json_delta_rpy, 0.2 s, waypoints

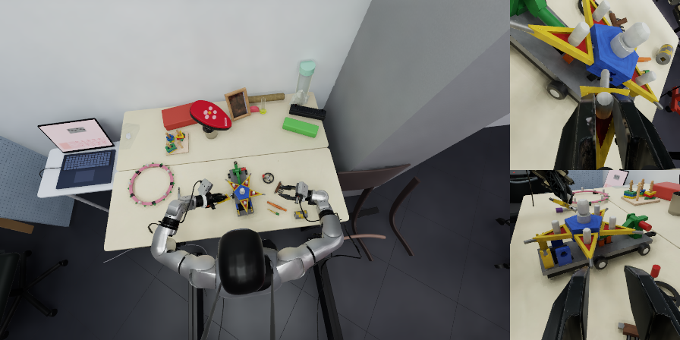R 287 -164 121, 28 95 -13, 96 -29 0, 27. L 290 91 110, 23 -82 -52, -62 -54 57, 12. Camera 45 -41 994, 38 -2 -93, -9 -100 -2

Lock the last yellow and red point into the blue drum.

{"right": {"position": {"x": 0.0, "y": 0.2, "z": -0.1}, "grip": 0.32}, "left": {"position": {"x": -4.8, "y": -3.1, "z": -8.2}, "rotation": {"roll": -1.6, "pitch": 1.0, "yaw": -0.6}, "grip": 0.00}}
